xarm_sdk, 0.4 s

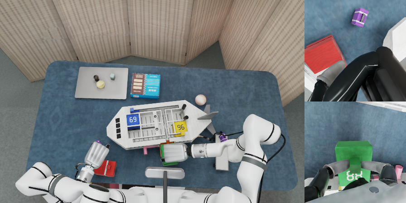R 209 -43 149, -1 8 -100, -15 98 8, 17, tips 3 100 118, -8 118 144, -14 80 85, -30 80 74, -46 82 67. L 225 286 133, 23 -13 -97, 85 -47 26, 34, tips 9 94 125, 27 125 145, 22 86 74, 40 82 70, 57 84 61. Camera -16 50 1337, 40 0 -92, 3 -100 1
right.set_servo_cartesian([209.5, -42.8, 149.1, 175.5, 0.0, -171.1])
right.set_gripper_position(146)
right.move_thumb(3.1, 99.6, 118.3)
right.move_index(-7.6, 117.9, 144.0)
right.move_middle(-13.5, 80.4, 85.3)
right.move_ring(-29.9, 80.4, 74.1)
right.move_little(-46.5, 82.0, 66.7)
left.set_servo_cartesian([225.0, 285.6, 133.2, 165.0, 0.1, 61.1])
left.set_gripper_position(304)
left.move_thumb(8.5, 94.2, 125.1)
left.move_index(27.4, 124.5, 145.4)
left.move_middle(21.6, 86.2, 73.6)
left.move_ring(40.4, 81.8, 69.6)
left.move_little(56.8, 83.6, 61.4)

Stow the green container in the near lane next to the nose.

right.set_servo_cartesian([220.6, -41.4, 150.0, 175.8, 0.0, -171.3])
right.set_gripper_position(0)
right.move_index(-7.6, 117.8, 144.0)
left.set_servo_cartesian([224.8, 285.8, 133.2, 165.1, 0.1, 61.1])
left.set_gripper_position(353)
left.move_thumb(8.4, 94.7, 124.4)
left.move_index(27.4, 123.7, 145.2)
left.move_ring(40.4, 81.7, 69.7)
left.move_little(56.8, 83.6, 61.5)
